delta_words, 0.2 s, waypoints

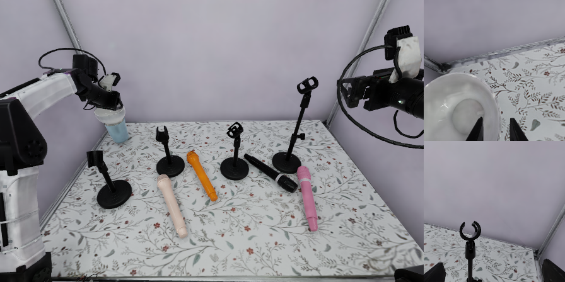R 352 184 443, -17 11 98, 97 -15 18, 92. L -391 380 690, 8 72 68, 98 8 -20, 25. Camera 579, -1 64 77, 100 1 0

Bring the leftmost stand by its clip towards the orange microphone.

R right 0 L right 2 up 24 near 50 tipnear 3 ccw 3 tipright 1 open 1
